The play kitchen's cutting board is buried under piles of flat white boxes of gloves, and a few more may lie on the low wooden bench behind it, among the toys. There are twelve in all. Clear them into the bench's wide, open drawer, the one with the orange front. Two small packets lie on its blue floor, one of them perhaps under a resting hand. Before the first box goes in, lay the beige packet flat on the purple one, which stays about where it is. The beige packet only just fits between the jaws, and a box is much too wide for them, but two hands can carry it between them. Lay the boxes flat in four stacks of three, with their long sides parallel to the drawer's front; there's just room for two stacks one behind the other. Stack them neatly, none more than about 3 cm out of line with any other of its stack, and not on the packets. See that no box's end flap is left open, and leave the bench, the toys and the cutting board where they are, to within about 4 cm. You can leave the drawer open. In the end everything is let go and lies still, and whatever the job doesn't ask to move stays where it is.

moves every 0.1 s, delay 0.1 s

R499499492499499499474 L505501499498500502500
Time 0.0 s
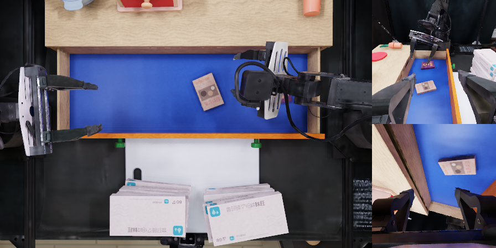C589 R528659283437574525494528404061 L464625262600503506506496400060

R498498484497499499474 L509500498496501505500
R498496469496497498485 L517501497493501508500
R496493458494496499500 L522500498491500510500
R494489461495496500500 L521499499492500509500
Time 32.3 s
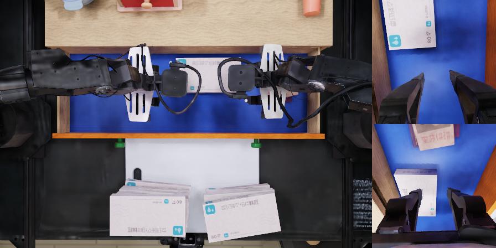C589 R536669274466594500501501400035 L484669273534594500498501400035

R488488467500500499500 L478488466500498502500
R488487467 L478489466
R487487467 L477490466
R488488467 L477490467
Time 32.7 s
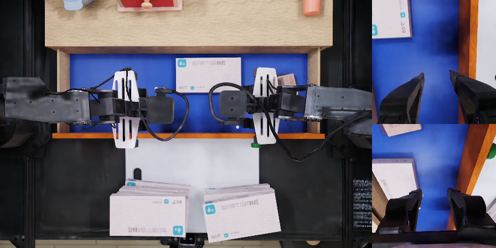C589 R531665262466594500500500400035 L478664260535594500500500400035

R487488467 L477491467
R492494480 L483496480
R492495480 L484496480
R490494476 L482494477
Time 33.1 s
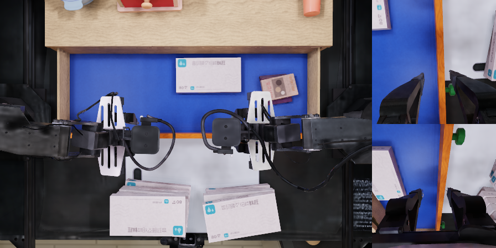C589 R528660251465594500500500400035 L473660249535594500500500400035

R488492468 L479492469
R491496478 L484496479
R491496479 L483497481501499502500
R489494476 L482495479501498502500
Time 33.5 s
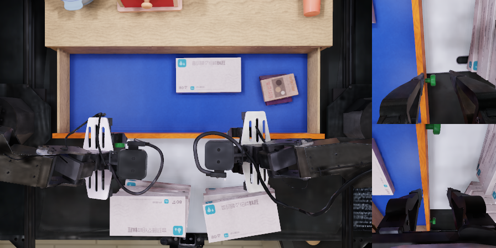C589 R525658242465594499501500400035 L469657239535594499499499400035

R487491468 L479493470
R492495478 L484497480502501502500
R491496479 L486496481
R488496476 L486495478502498501500
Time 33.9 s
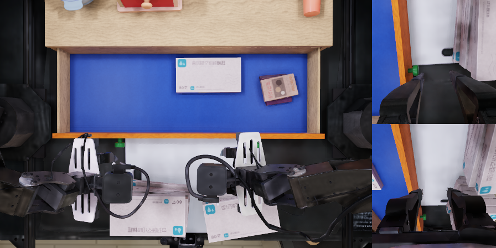C589 R522655232465594499501499400035 L463654229535594498499499400035

R487496468 L483493469
R491497478 L489495479
R490499478 L489496479
R488500475 L488498476
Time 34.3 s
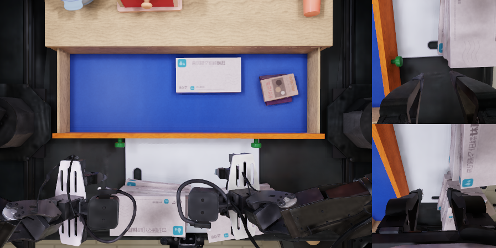C589 R518652221466594499500499400035 L457652219535594499501498400035

R487500469502499499500 L485498469
R490500477 L489499479503501501500
R491501483 L492499484
R491500485 L494500486502498501500
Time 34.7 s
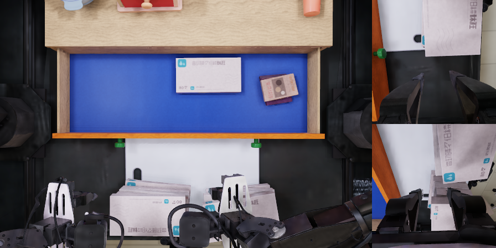C589 R514652212466594499501499400035 L452652209534594499500499400035

R491501484 L494499485
R493501486 L495500488
R494501490 L496499492
R495501495 L498500495
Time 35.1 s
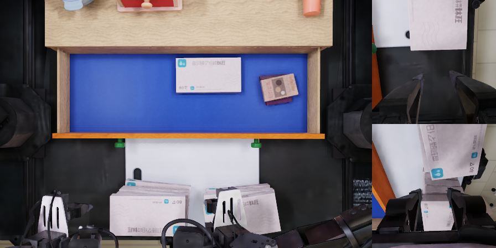C589 R512652206466594499501499400035 L450652203534594499501498400035

R493501499 L503501499
R492503502 L508502502503499500500
R490503502 L510503504503499500500
R489503503 L511503504
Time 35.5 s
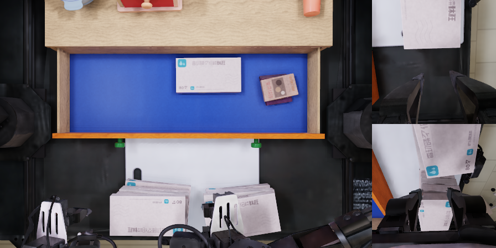C589 R511652204466594499501499400035 L449652201534594499501499400035

R489503505 L512503506
R492503505 L510502506
R494502506 L507501506
R495501507 L505500505
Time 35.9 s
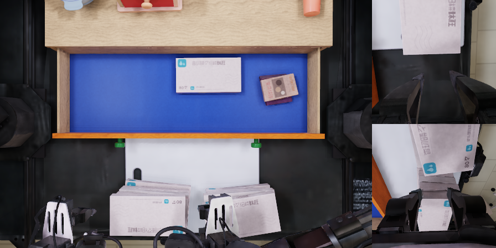C589 R509653203466594499501500400035 L451653201534594499501499400035

R496501507 L505500506
R496501507 L505500506
R496501507 L504500505
R496500506 L502500503
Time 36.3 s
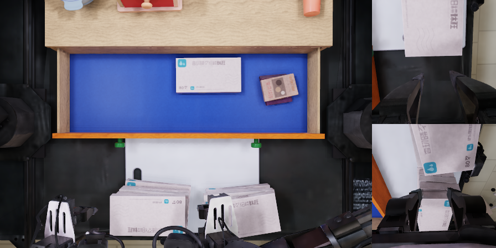C589 R509653203466594499501500400035 L452653202534594500501500400035

R497500504
R499500502
hold
hold
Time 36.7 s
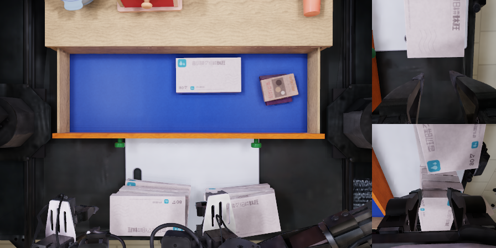C589 R508653204466594500501501400035 L453653202534594501502501400035

hold
R495507499 L501509502
R491513497500501501500 L502518504501501501500
R489515496 L504523505
R490515496499502501500 L504523505501502501500
R492510498 L505515503
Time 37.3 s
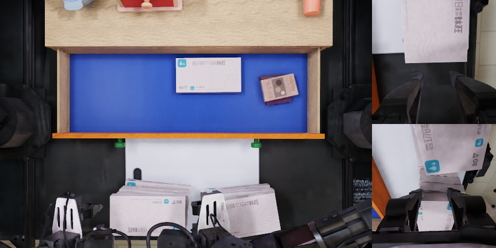C589 R505658204466594501501501400035 L454657203534594501501501400035

R493505499 L506507501500501500500
R490502504500502501500 L510503503500499498500
R486499508500503502500 L515501504
R487497509500503503500 L514498504500499497500
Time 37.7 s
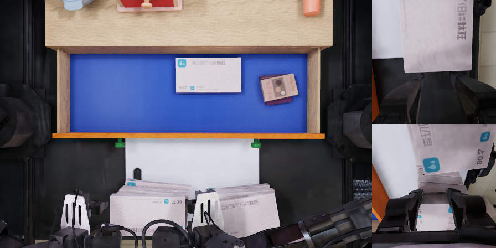C589 R503660204466594501500502400035 L457660203534594501499501400035

R488495510500503503500 L514496505500499496500
R489493510500503503500 L513493506499498496500
R490491510500503503500 L513492507500498497500
R489486509499503504500 L513487507499498496500
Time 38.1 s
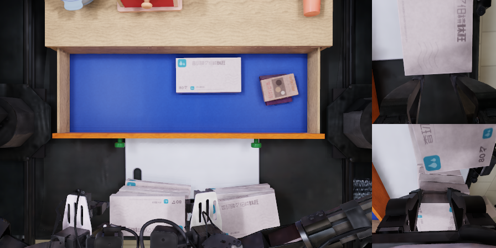C589 R502661204466594502500502400035 L457660203534594501499501400035

R489482509499503504500 L512483508499497496500
R489474513498504504500 L511476512499496496500
R488467516498504505500 L511471516498495496500
R487470530498504505500 L507476528498495497500
